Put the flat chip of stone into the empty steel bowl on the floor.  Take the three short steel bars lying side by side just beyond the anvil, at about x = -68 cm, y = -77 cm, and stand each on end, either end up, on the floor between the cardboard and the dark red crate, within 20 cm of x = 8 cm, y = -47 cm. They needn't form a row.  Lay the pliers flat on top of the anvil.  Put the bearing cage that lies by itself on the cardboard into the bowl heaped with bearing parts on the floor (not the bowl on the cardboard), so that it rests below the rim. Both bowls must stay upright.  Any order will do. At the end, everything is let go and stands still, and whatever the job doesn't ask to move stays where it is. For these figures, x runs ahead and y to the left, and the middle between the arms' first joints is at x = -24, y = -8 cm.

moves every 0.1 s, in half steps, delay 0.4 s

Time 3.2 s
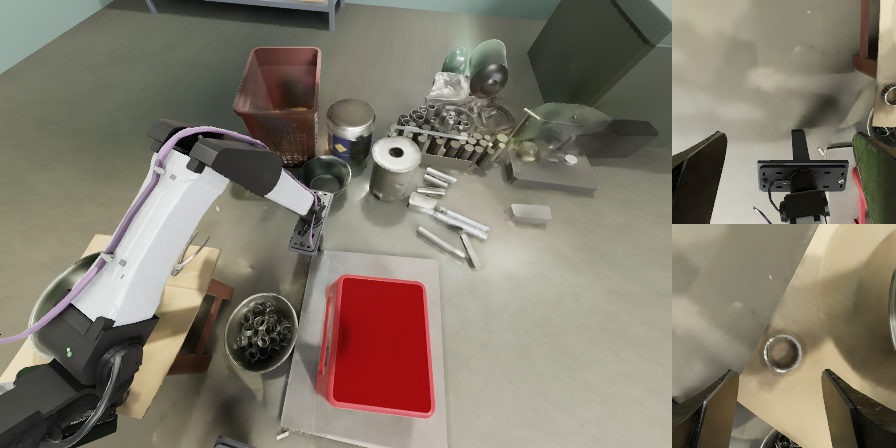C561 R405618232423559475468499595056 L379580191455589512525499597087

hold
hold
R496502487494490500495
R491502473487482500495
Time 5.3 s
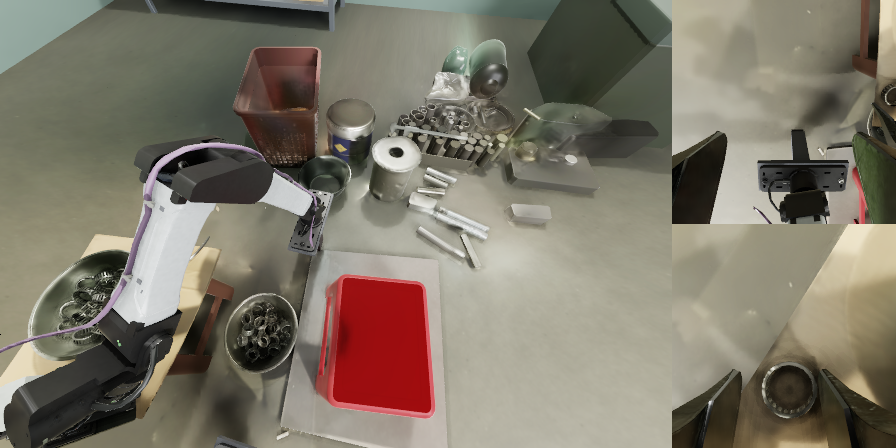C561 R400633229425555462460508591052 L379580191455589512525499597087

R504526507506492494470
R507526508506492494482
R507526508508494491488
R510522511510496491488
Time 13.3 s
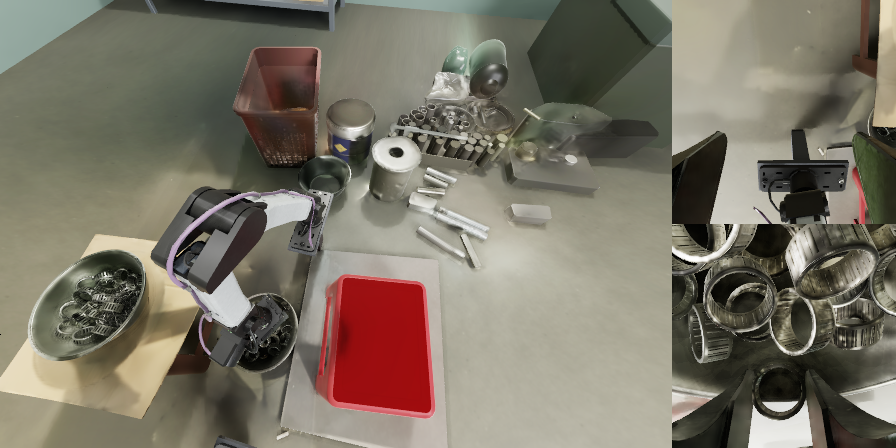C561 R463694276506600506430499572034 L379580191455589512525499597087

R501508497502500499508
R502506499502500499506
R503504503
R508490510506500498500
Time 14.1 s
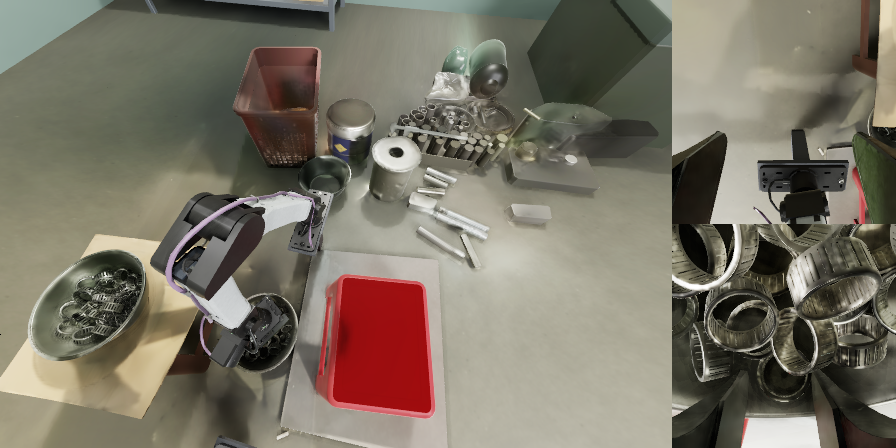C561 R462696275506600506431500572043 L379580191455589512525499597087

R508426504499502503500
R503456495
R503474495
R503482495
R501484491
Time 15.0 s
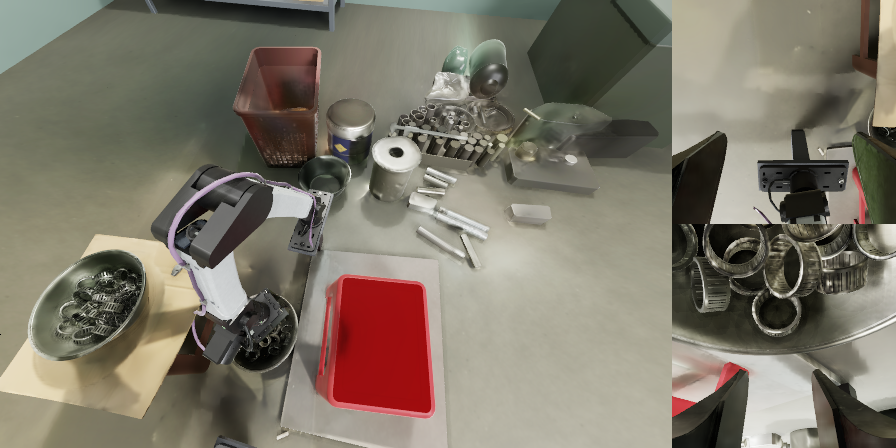C561 R464685278507599509431499573043 L379580191455589512525499597087

hold
hold
hold
R509482501498490492500
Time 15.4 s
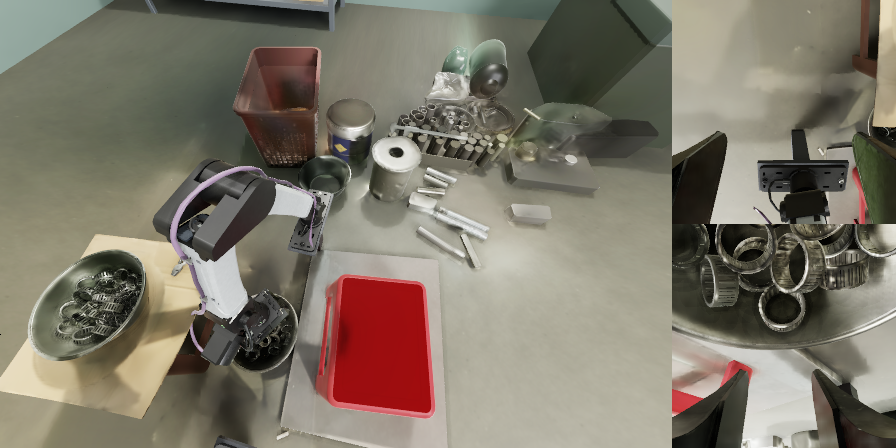C561 R464683277506600506431500572043 L379580191455589512525499597087

R519464500497480484500
R523422486488468477500
R526390470479458473500
R507356451468458479500
R491336442461464483500
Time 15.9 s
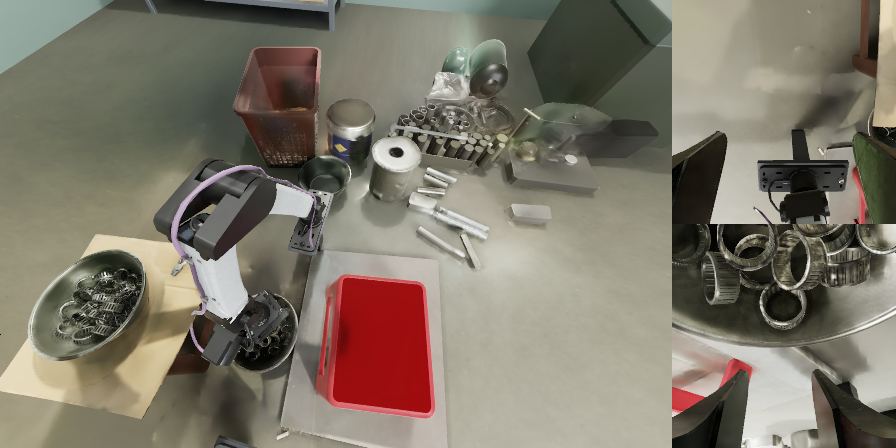C561 R464682277507600507430500572043 L379580191455589512525499597087

R461334458463484495500
R438340476470502504500
R404354508477524514500
R384366525482538521500
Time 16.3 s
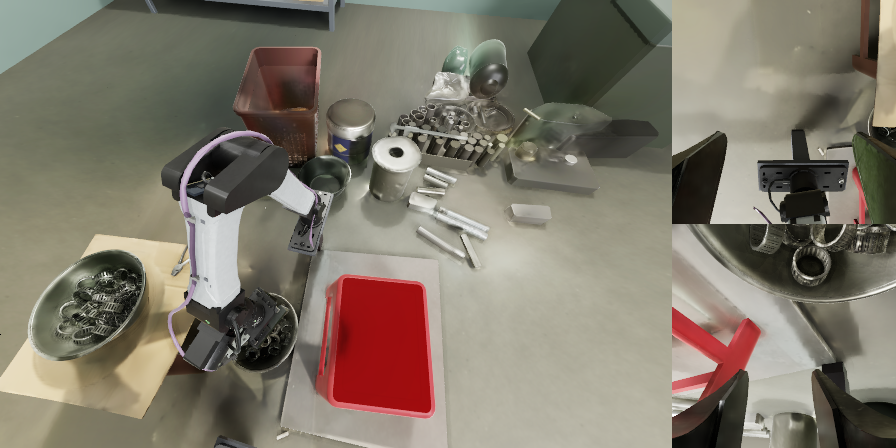C561 R466665273514599497421513559043 L379580191455589512525499597087

R369386551490550527500
R356400568495558531500
R349422592505566534500
R345436605509572535500
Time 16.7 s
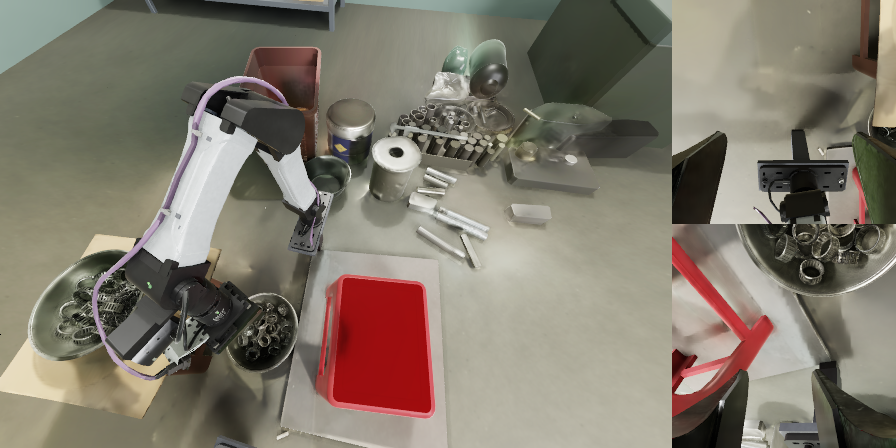C561 R456639269508597479423520561043 L379580191455589512525499597087

R348456621513576534500
R349466630515578533500
R351480637515580533500
R348490638515580533500
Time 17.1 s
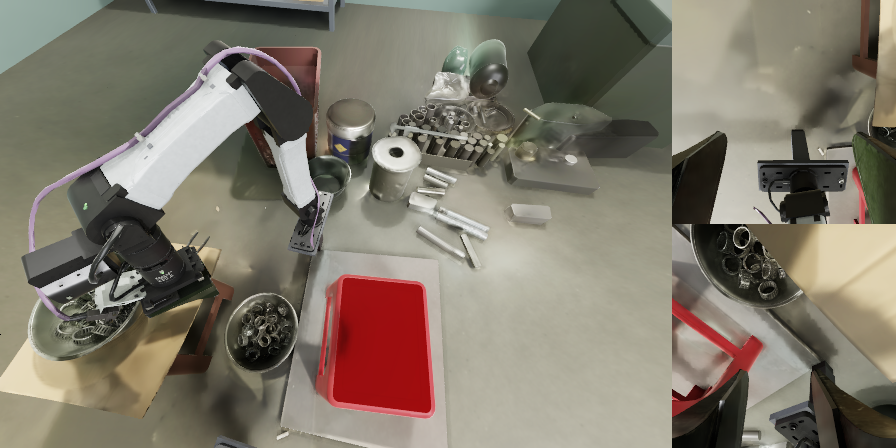C561 R435625281489597477443513581043 L379580191455589512525499597087

R348510640512580532500
R342528640511582532500
R344546642509580533500
R348556645509578533500
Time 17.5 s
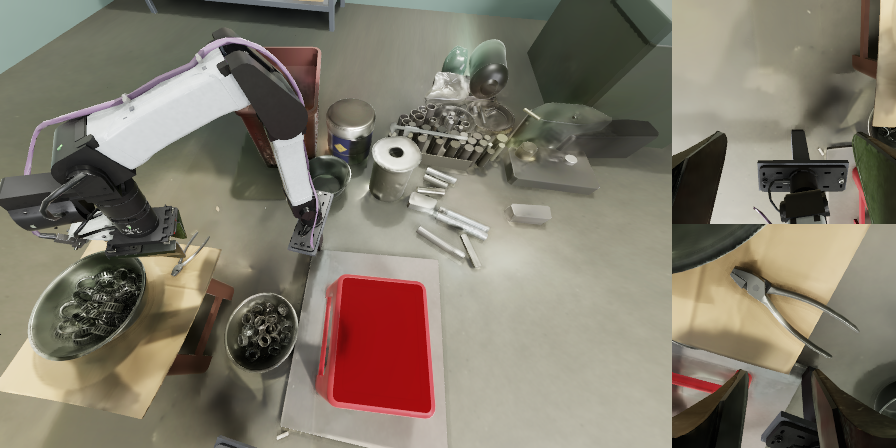C561 R417621303473596493481502598043 L379580191455589512525499597087

R356568646507576534500
R365580647506574532500
R380592649504570532500
R391604649506566530500
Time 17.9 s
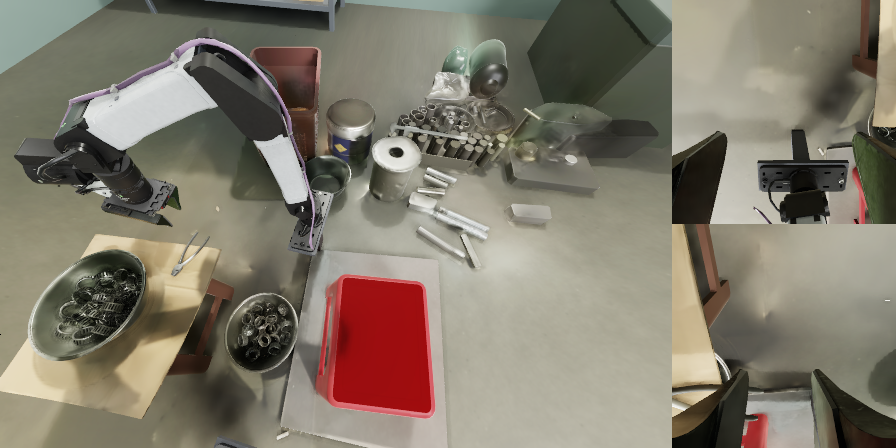C561 R401628326469594512523495597043 L379580191455589512525499597087

R407614646506562530500
R421626644507560527500
R439638636508554525500
R456648628507550523500
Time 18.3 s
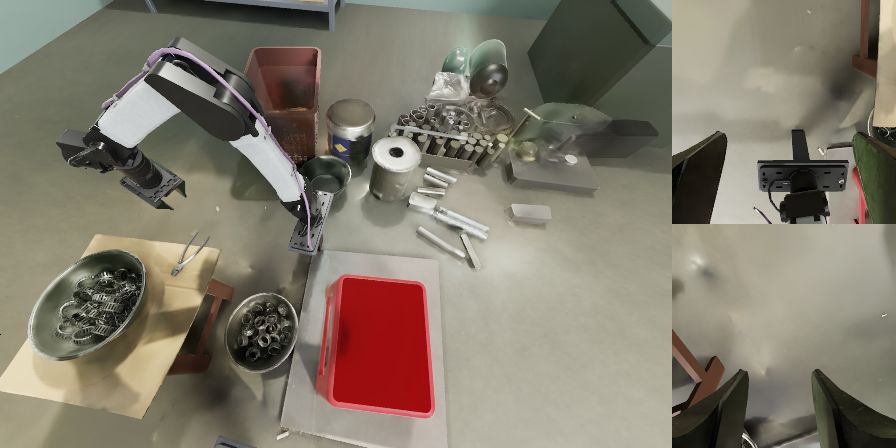C561 R389644347472593524557496582043 L379580191455589512525499597087

R473646604508538516500
R488640584508530510500
R493608557508518506500
R497580537508510504500
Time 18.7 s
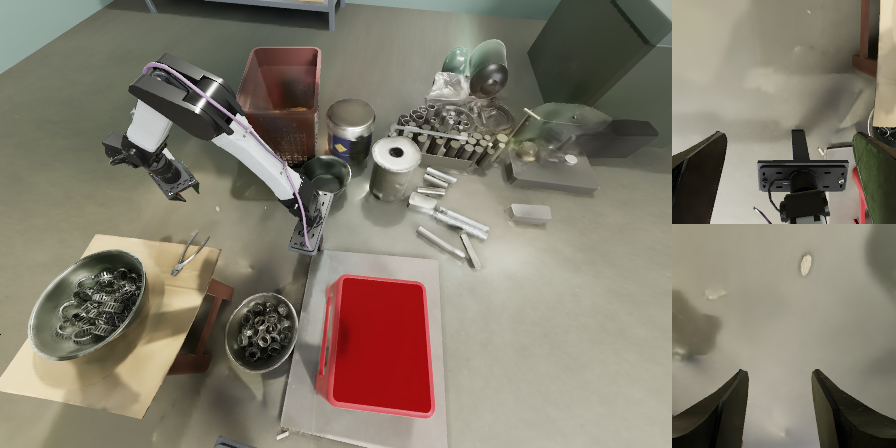C561 R384664366476592531578499562043 L379580191455589512525499597087

R491546530508506506500
R488530529509506508500
R488524529508506506500
R492526528508506504500
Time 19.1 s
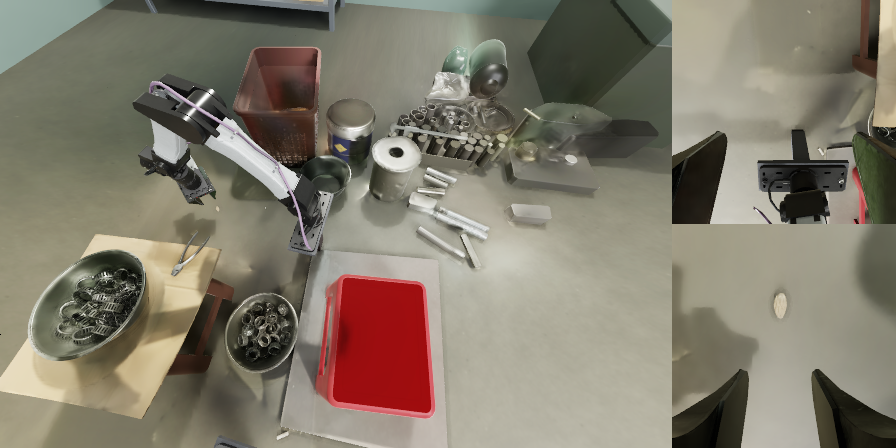C561 R386684374482593532586499551043 L379580191455589512525499597087

R494526527508506504500
R494526527508506504500
R495520525508504504500
R492510520506504504500
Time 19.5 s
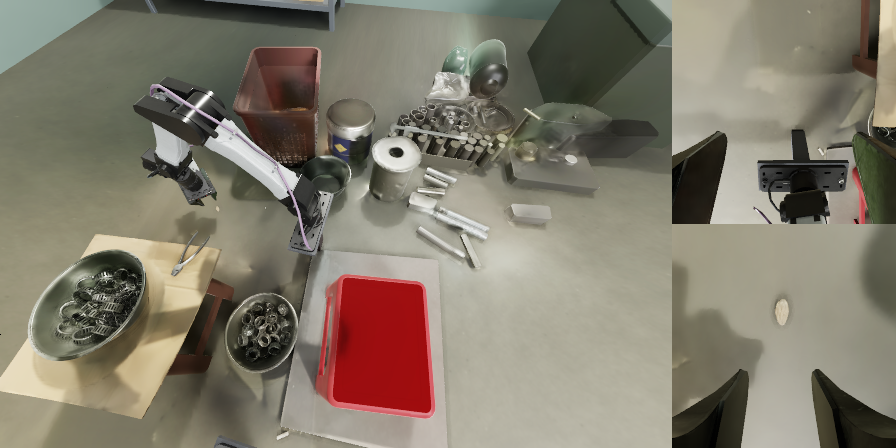C561 R385685375481593533586500551043 L379580191455589512525499597087

R489500512506502504500
R491498505
R496498501
hold
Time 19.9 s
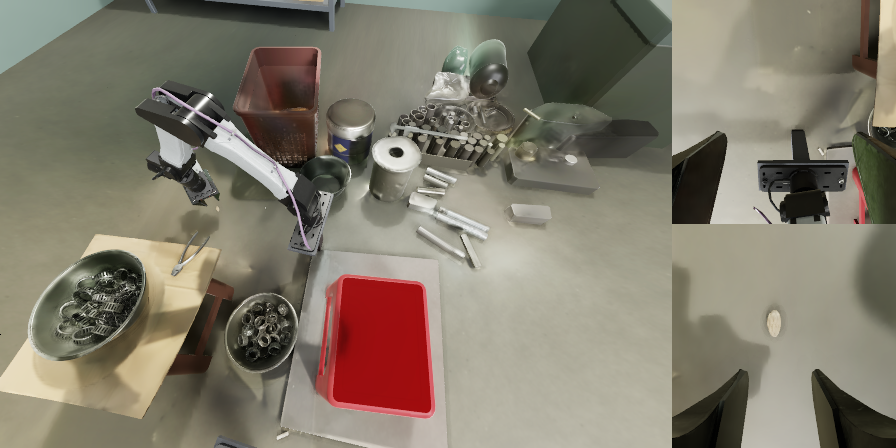C561 R386689377482592535587499549043 L379580191455589512525499597087

hold
hold
hold
hold
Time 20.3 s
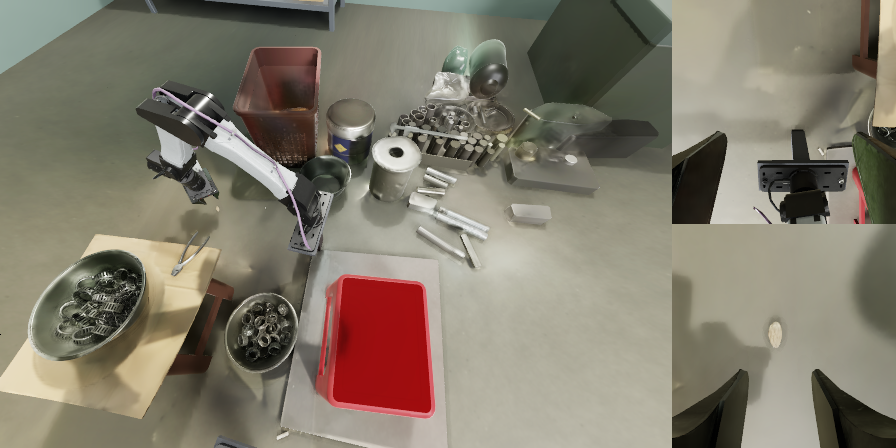C561 R385689378480591537587499549043 L379580191455589512525499597087

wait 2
R496508499500500500500
R490516501501504502500
R486534502501504504500
R480546504502506506500
R480550504502504506500
R480548502502502506500
R482538502502500506500
R482528504502500506500
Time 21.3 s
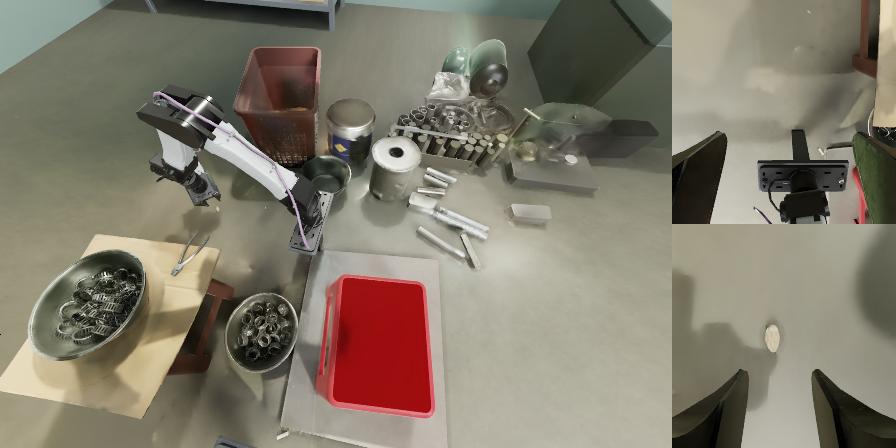C561 R385693378482591537588498547043 L379580191455589512525499597087

R482520504502500506500
R482514502
R485510501
R493514498
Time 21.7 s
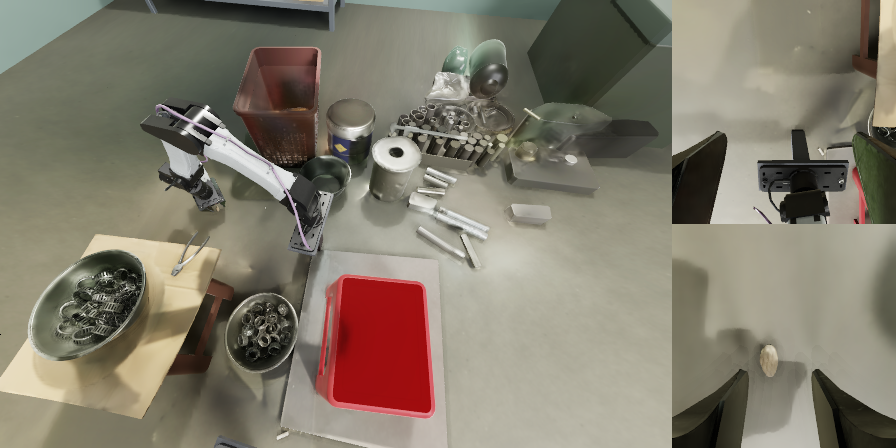C561 R386702378484592537589498546043 L379580191455589512525499597087

R496514499
R497512499
R499512496
R499514496
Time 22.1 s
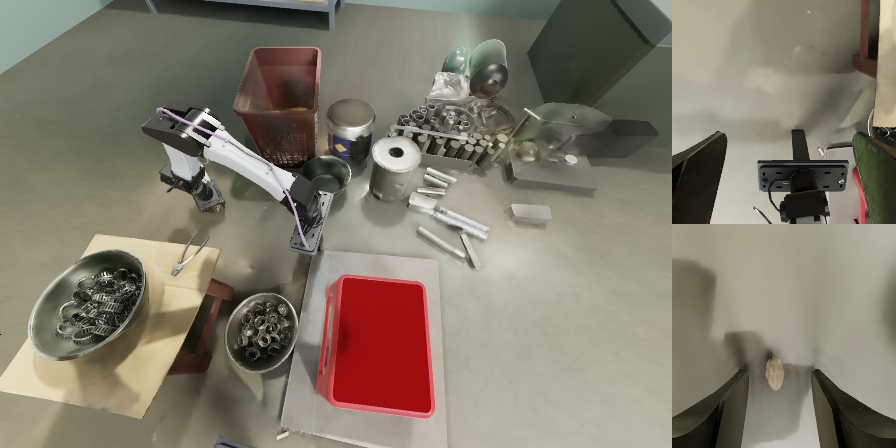C561 R385704379482591537589499546043 L379580191455589512525499597087

R499512496500500500463
R499512496500500500463
R501512496499498498480
R502512493
R502512493
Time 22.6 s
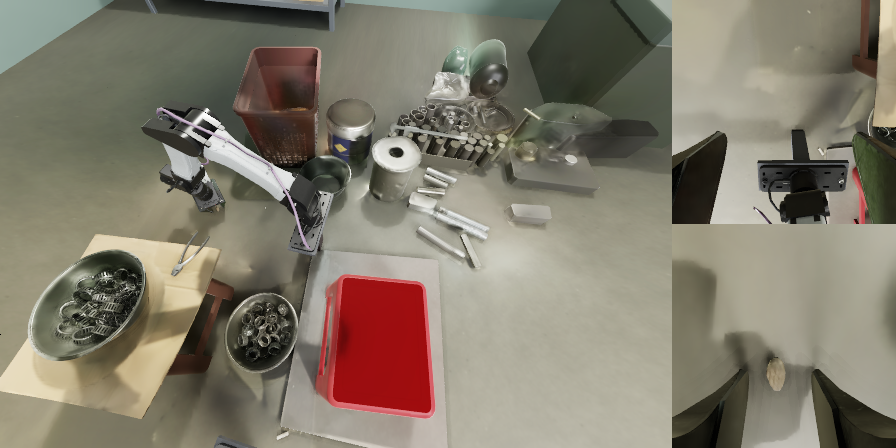C561 R384704379482591538589499545034 L379580191455589512525499597087

R503512491
R507506489497498497491
R511500490496498495491
R515478487496498493491
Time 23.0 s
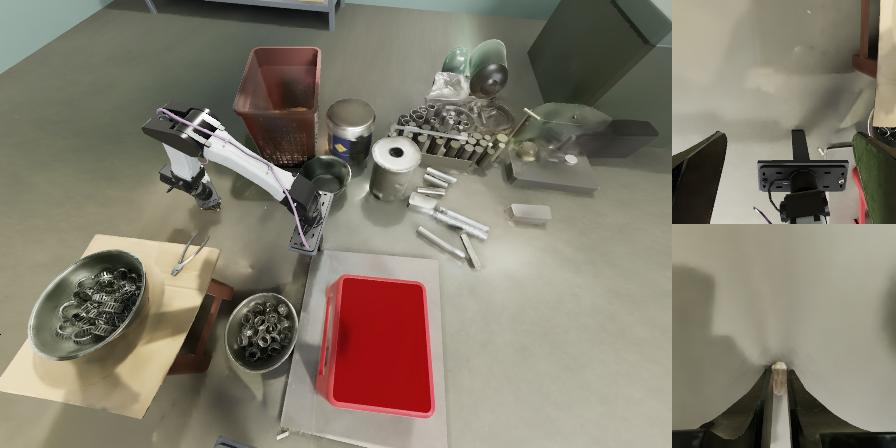C561 R384704379481590539589499545010 L379580191455589512525499597087

R518458486495498491491
R517432486496498493491
R513406487496498495491
R498394494498498501491
R481394500501498508491
R485420499500498506491
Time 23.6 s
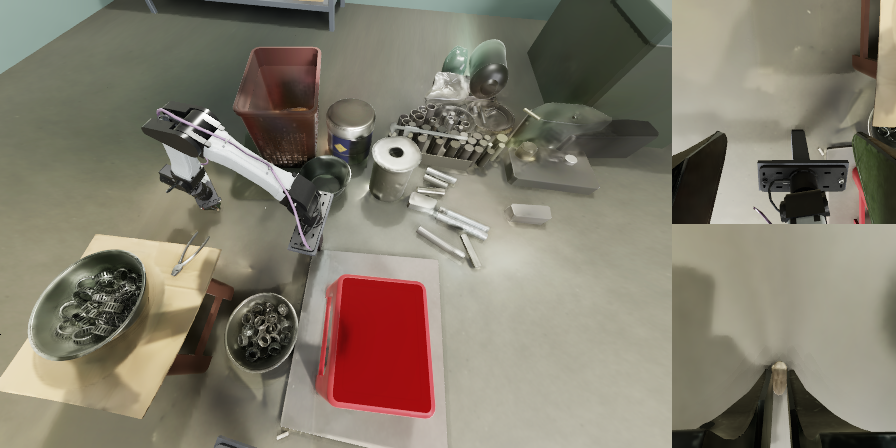C561 R384704379482591538589498545010 L379580191455589512525499597087

R496444495
R504458492
R502458493
R500458494
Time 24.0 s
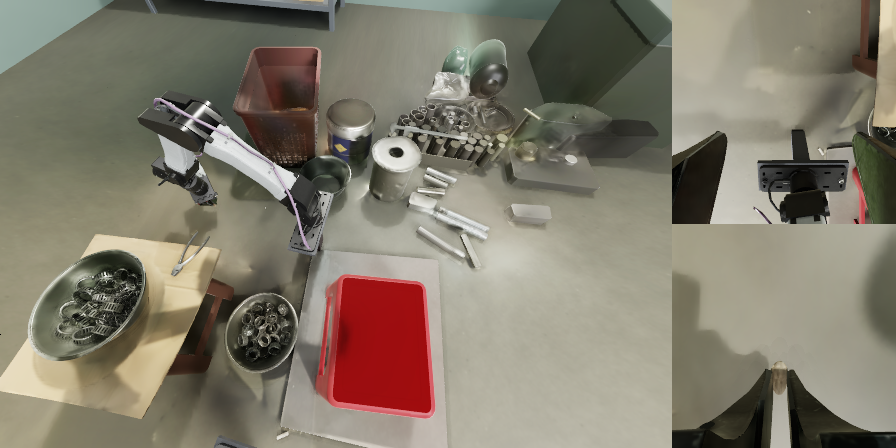C561 R384695379482590539589499545010 L379580191455589512525499597087

R496460495
R492466496
R494482496
R500496494
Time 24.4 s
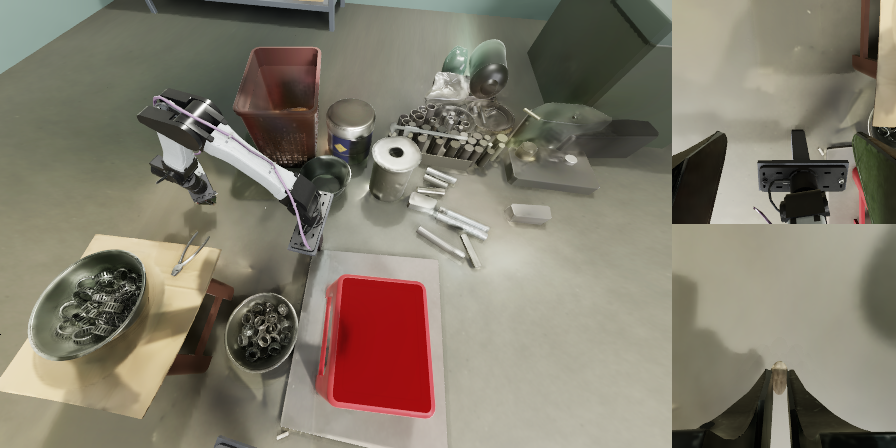C561 R384693379483591538589498545010 L379580191455589512525499597087

R504504494
R503504497
hold
hold
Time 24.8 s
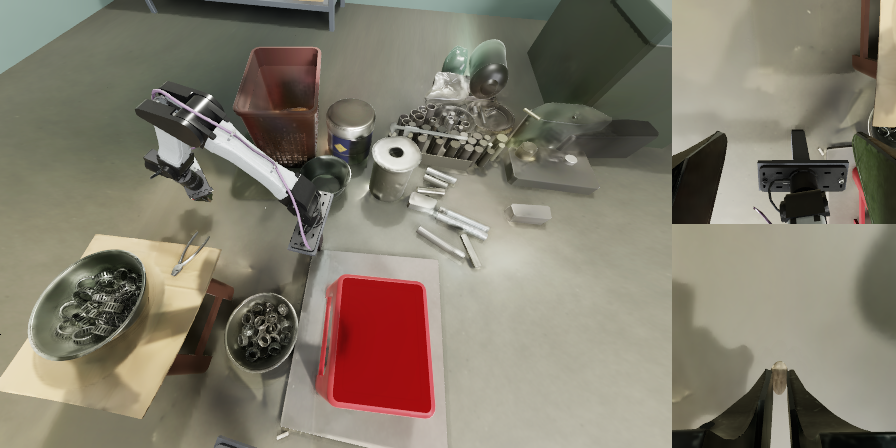C561 R383688379481590539589499545010 L379580191455589512525499597087

hold
hold
R520504498497508497491
R542506493491516492491
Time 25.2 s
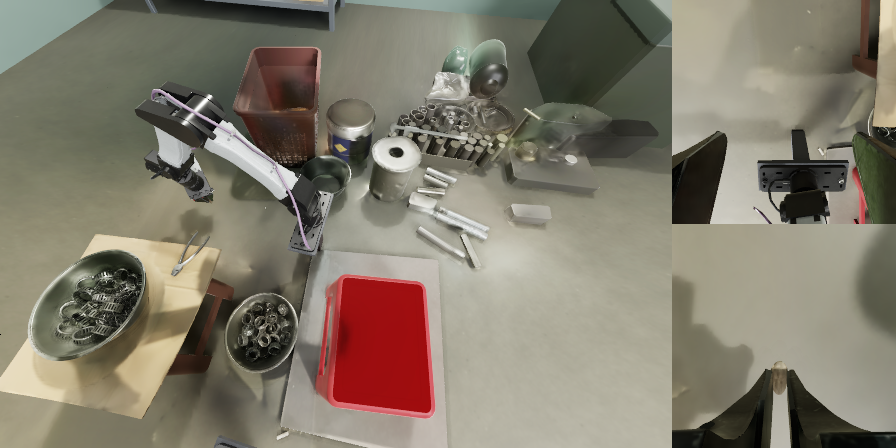C561 R384689378482591538589499546010 L379580191455589512525499597087

R589508488484532484491
R622502485480544477491
R657494484477558470491
R677490486476568466491
R688482476477574463491
R691478467479576463491
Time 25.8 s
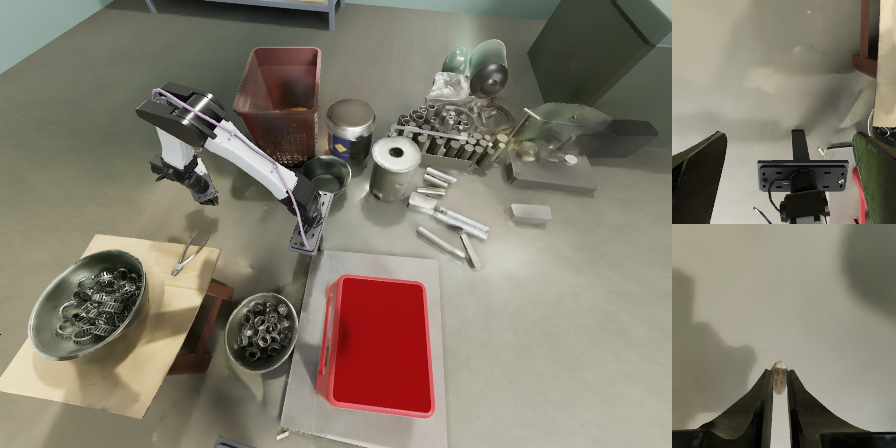C561 R392691375489593534591496540010 L379580191455589512525499597087

R688466464483580461491
R686456464488586462491
R683446474494594464491
R683438480500600466491
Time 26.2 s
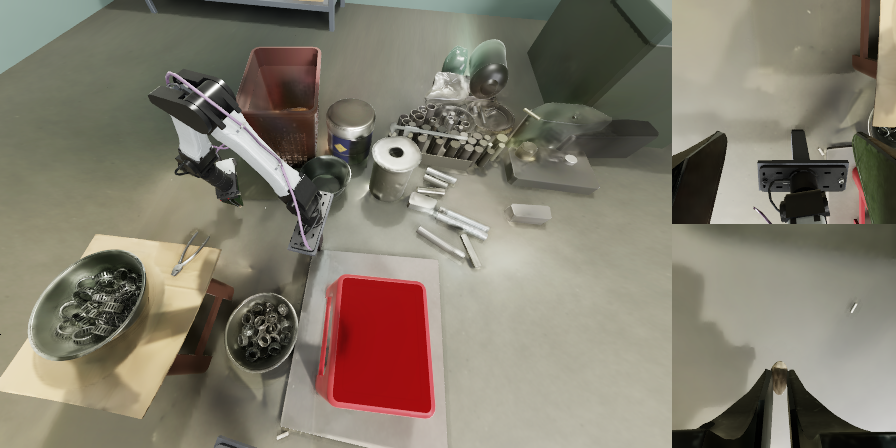C561 R418689373514596523598483512010 L379580191455589512525499597087

R673434500510598472491
R665432515515596476491
R652436547527582481491
R647440570533568485491
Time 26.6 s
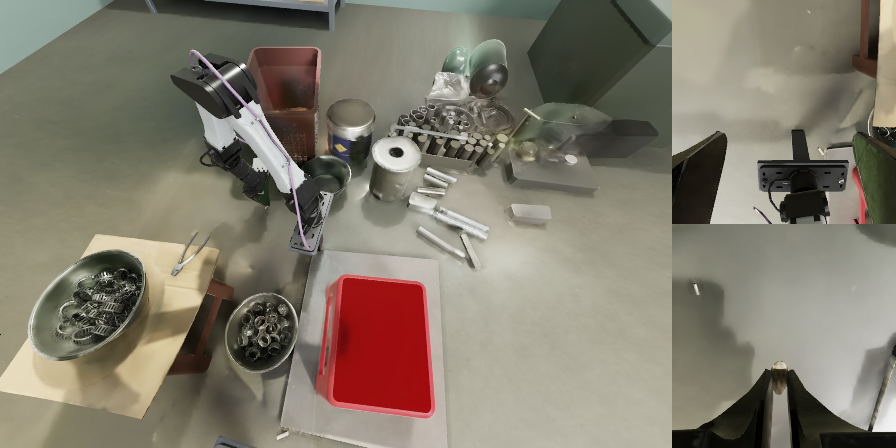C561 R443684370533594509593470477010 L379580191455589512525499597087

R644446598542550486491
R643450615548536484491
R637466623549524482491
R632476627550518479491
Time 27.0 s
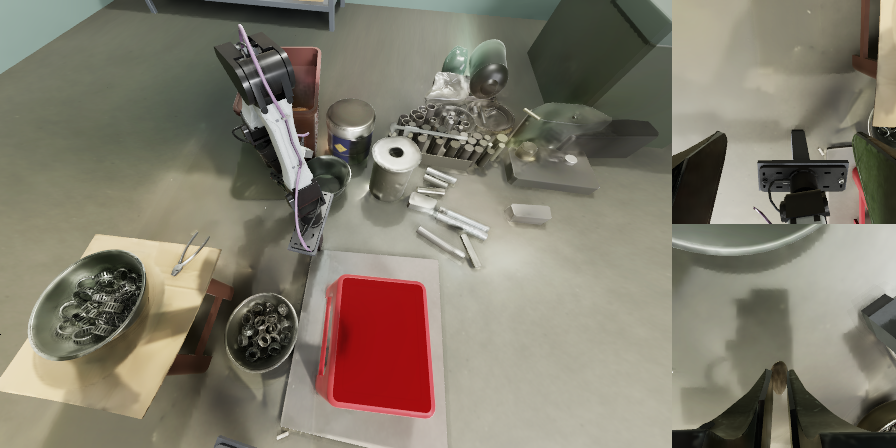C561 R469672376537593497562472427010 L379580191455589512525499597087

R609502601537512479491
R587520579530510482491
R556536536512504486491
R537546498496504489491
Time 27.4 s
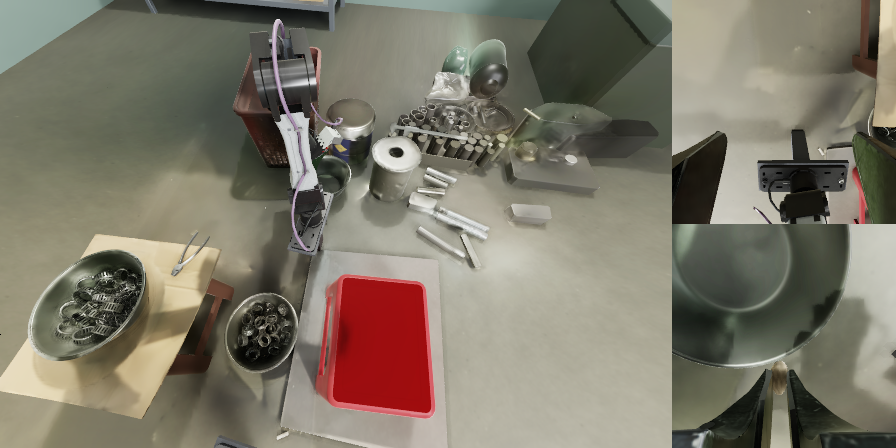C561 R489665393539592509539492408010 L379580191455589512525499597087

R526532489492502490491
R523520494494502489491
R523510501496502489491
R523510499496502489491
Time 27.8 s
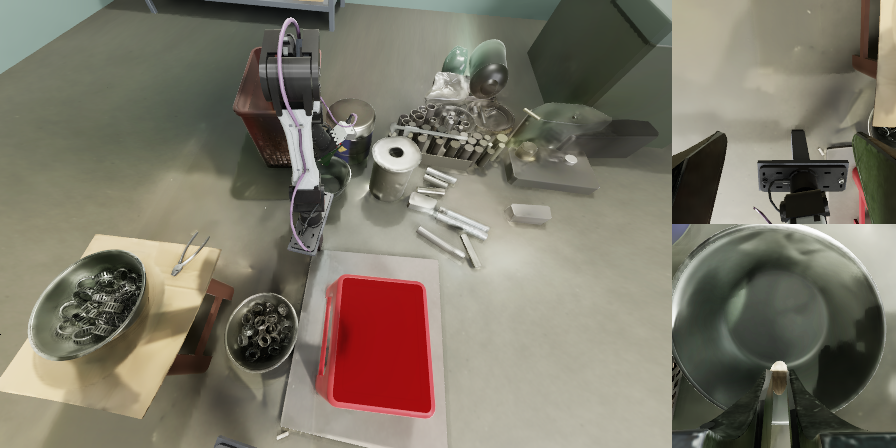C561 R499667402543588518533504406010 L379580191455589512525499597087

R522510497496502489491
R522510497496502489491
R520508498497500490491
R515502499498500494491
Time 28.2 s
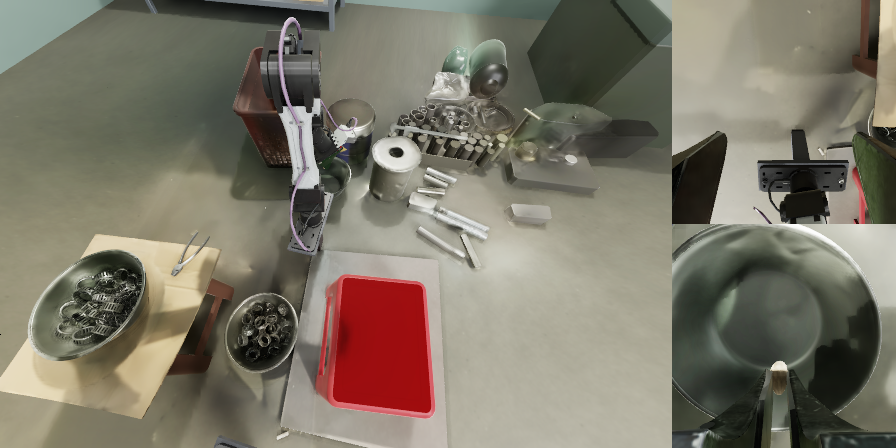C561 R499669401543589517533502406010 L379580191455589512525499597087

R509500501
hold
hold
hold
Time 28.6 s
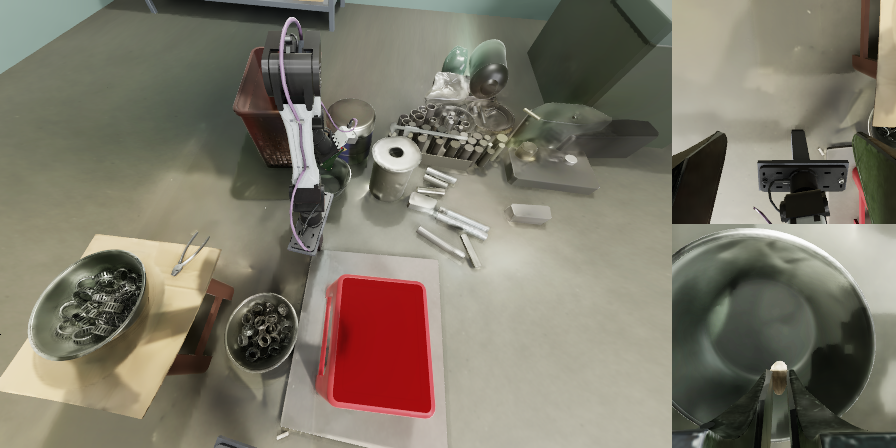C561 R501671401547587515532499405010 L379580191455589512525499597087

hold
R499506511504500501491
R499512521509500501491
R499530528513500500491
